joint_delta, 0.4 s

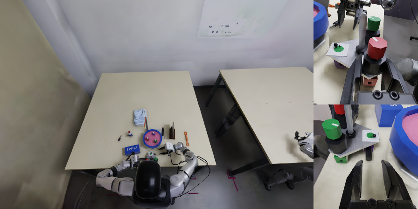R joints -70 -51 111 31 78 -46 61, 254 -53 47, -13 93 -36, 99 16 5, 28. L joints -25 72 -71 -9 -47 -36 -29, 179 44 53, 17 -97 -20, -98 -18 3, 29. Camera -65 -41 1072, 62 1 -79, 0 -100 -2

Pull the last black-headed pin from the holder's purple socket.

R502531473503463571490501 L500500500500500500500471
